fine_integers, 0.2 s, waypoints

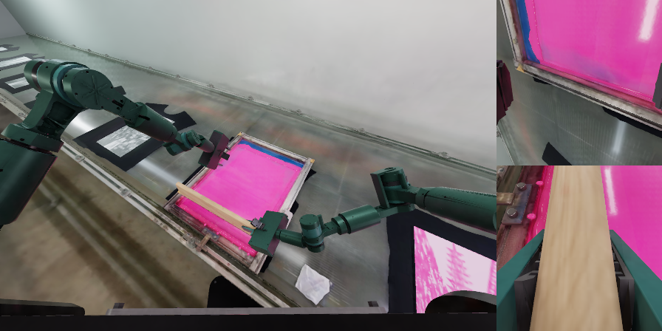R 342 4 127, 43 69 -58, 85 -52 1, 23. L 640 116 241, 53 -19 -83, -71 43 -55, 80. Base. Camera 60 -3 833, 66 0 -75, 0 -100 0
34249,417,12652,-21384,-12097,-11082,2267,64015,11620,24085,-13598,23195,-6286,7955,0,0,0

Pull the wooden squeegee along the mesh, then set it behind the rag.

39748,-2627,11668,-21615,-12160,-11327,0,64018,11621,24087,-13619,23171,-6272,7984,0,0,1
